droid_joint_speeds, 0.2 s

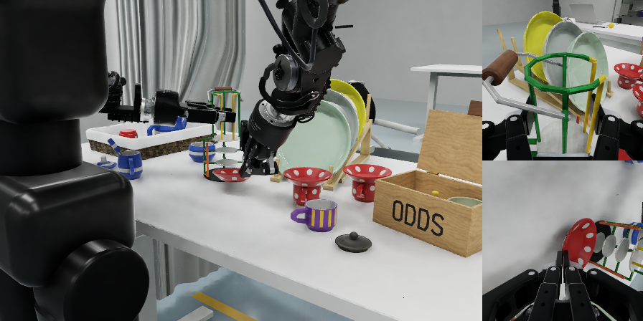R joints 51 -23 -3 65 -33 19 -6, 344 -87 52, 20 59 -78, 32 72 62, 4. L joints -38 19 1 -67 -55 -38 -23, 429 32 138, 76 -63 -14, -64 -77 0, 60. Camera -315 -654 304, 73 64 -26, 66 -75 0

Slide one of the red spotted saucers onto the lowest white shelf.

[-0.03, 0.31, -0.02, -0.47, -0.04, 0.11, 0.13, 1.00, 0.00, 0.00, 0.00, 0.00, 0.00, 0.00, 0.00, 0.79]
